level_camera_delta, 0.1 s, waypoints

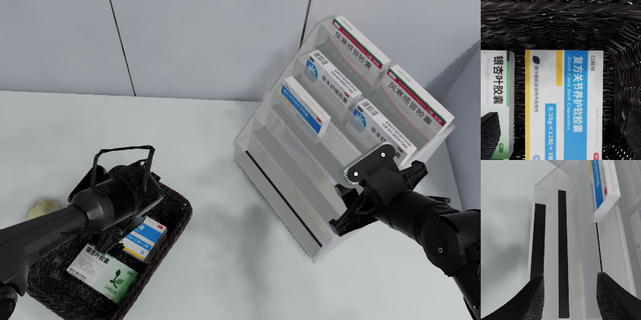R 205 619 321, -28 70 66, 82 -19 54, 40. L -186 780 317, -27 95 17, 49 -2 87, 95. Camera 897, 3 86 50, 100 -4 0

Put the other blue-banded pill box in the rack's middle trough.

R500500500499499499501 L485536510499502493499
